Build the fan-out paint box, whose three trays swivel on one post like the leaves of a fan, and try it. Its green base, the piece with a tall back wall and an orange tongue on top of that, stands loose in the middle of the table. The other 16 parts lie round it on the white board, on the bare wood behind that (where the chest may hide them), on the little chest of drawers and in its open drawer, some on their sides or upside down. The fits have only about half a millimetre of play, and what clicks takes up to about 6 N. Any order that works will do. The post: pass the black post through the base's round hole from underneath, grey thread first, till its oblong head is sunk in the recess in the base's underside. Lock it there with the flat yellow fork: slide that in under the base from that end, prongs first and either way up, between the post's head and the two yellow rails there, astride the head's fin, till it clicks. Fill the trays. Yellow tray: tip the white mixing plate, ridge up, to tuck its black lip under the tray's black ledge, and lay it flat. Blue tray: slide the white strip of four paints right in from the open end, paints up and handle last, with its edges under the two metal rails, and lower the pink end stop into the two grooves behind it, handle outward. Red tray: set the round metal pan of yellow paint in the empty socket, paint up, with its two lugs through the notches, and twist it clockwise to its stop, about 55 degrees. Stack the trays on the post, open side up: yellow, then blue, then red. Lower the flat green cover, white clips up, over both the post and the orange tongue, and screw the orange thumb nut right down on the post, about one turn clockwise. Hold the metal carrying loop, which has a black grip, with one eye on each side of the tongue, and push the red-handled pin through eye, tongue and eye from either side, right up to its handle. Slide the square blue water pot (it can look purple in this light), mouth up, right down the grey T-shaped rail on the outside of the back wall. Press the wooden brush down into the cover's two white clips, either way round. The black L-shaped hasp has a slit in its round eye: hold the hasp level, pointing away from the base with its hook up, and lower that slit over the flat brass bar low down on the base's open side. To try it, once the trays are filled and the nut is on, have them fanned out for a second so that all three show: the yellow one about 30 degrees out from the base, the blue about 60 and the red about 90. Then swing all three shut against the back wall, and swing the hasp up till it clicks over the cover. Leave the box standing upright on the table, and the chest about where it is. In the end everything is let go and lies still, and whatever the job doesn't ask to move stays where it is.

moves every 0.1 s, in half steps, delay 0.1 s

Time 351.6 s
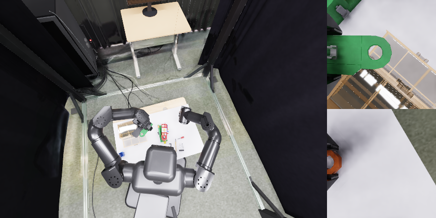C567 R550817348500600500476500403035e579705297 L466788321500600500416500554062e408680301

L528504503500482500490
L526502505500482500490
L528502503500482498490
L530500505500482498490
L530500503498482500490
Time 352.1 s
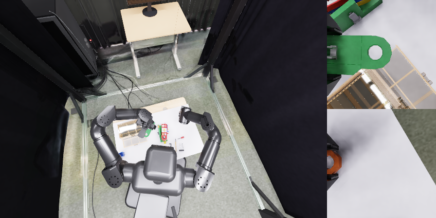C567 R550817348500600500476500403035e579705297 L473789322500600500408500539062e412681303

L530500503500484500490
L530500503500484500490
L530500501500482498490
L532502505500480498490e509512507
L528502503500484500490
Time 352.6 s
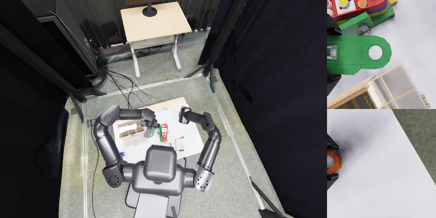C567 R550817348500600500476500403035e579705297 L480789323500600500403500522062e416682305

L530500501500484500490
L532498503500482500490
L532500503500482498490
L530500503500482498490
L516500500500490500490
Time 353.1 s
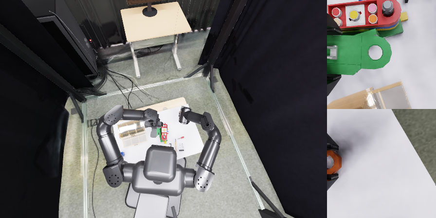C567 R550817348500600500476500403035e579705297 L487790324500600500400500506062e420684306

L516500500500492500490
L520500502500488500490
L522500500500488498490
L520500502500490498490
L518500500500490500490
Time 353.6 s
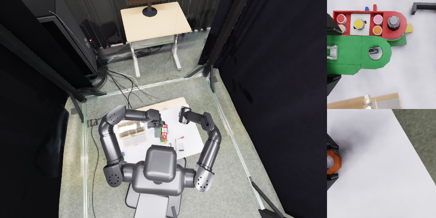C567 R550817348500600500476500403035e579705297 L491790325500600500400500497062e423685307

L518498502500492500490
L514498501500494498490
L512500501500494498490
L512500499500494500490
L514500499498494500490e502516504
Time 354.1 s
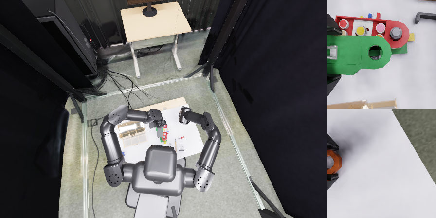C567 R550817348500600500476500403035e579705297 L494790325499600500401499490062e425686308

L512500501500494500490e498518504
L512500501500494498490
L510498499500496498490
L510498499500496498490
L510500499
